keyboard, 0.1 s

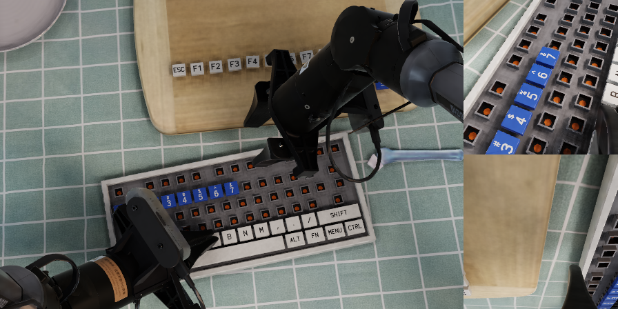R 13 812 298, -48 87 -11, 19 -2 -98, 43. L -53 841 187, 68 58 46, 56 0 -83, 0. Camera 872, -2 94 33, 100 3 0

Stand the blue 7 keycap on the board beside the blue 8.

R> a6 f4 s8
